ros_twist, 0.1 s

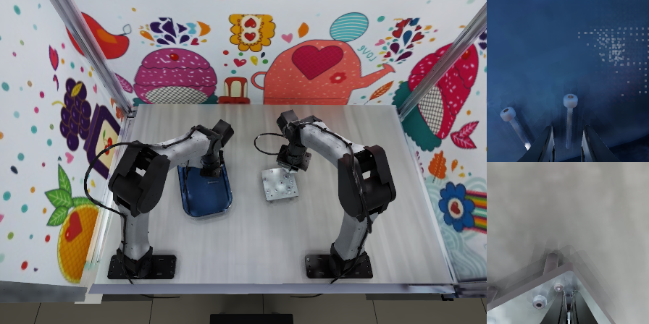R 317 -172 54, -3 1 -100, -37 -93 0, 6. L 318 96 19, 2 -1 -100, 99 -11 2, 21. Camera -90 0 901, 46 -1 -89, 0 -100 1

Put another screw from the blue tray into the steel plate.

right_twist: {linear: {x: 0.000, y: 0.000, z: 0.000}, angular: {x: 0.00, y: 0.00, z: 0.00}}
right_gripper: {position: 0.000}
left_twist: {linear: {x: 0.006, y: -0.004, z: -0.015}, angular: {x: -0.01, y: 0.00, z: -0.05}}
left_gripper: {position: 0.017}
